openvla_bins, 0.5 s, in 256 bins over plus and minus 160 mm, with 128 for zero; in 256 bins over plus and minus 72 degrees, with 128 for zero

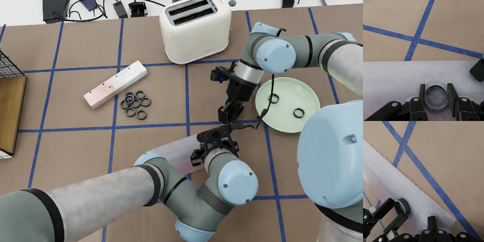R 127 28 860, -31 87 40, 61 -14 78, 0. L 78 73 834, -15 -20 97, 95 -31 8, 31. Camera 813, -6 -42 -90

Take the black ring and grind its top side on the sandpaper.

128 128 128 128 128 128 2 105 135 126 128 128 128 0
